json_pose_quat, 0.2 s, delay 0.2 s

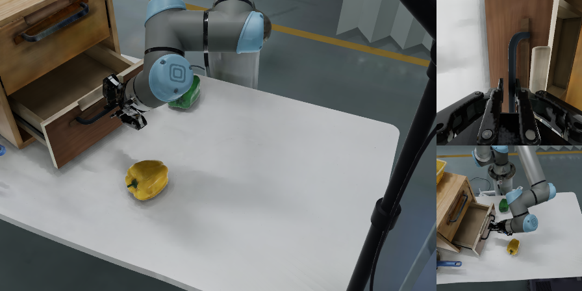R 552 242 118, 13 -70 -71, 13 -69 71, 20. Camera 895 1075 929, -42 -54 -73, -79 61 0
{"arm": {"position": [0.552, 0.242, 0.118], "rotation": [0.381, 0.920, 0.087, 0.034], "gripper": 0.020}}

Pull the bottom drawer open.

{"arm": {"position": [0.546, 0.278, 0.116]}}
